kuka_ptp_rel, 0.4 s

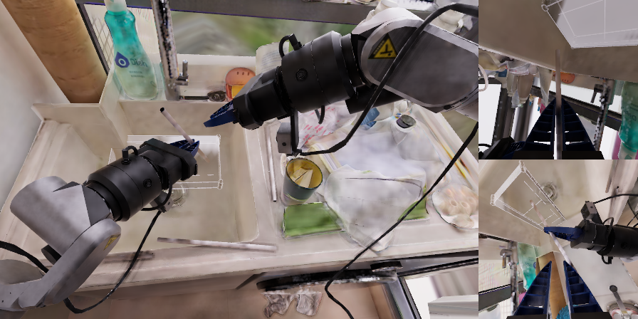R joints -62 -64 48 -110 84 -49 -93, 416 -9 183, 20 69 -69, -85 48 23, 21. L joints -7 29 -27 -122 -162 -36 71, 436 31 81, 75 -54 -37, 50 84 -21, 9. Camera 115 7 507, 53 -15 -83, -10 -99 12

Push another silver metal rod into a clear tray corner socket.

R: PTP_REL {A1 -8.91, A2 0.61, A3 3.74, A4 8.71, A5 -1.88, A6 -13.17, A7 15.66}
R: GRIP(21.0)
L: PTP_REL {A1 -8.63, A2 5.17, A3 -5.47, A4 3.16, A5 6.88, A6 -2.90, A7 4.94}
L: GRIP(0.0)
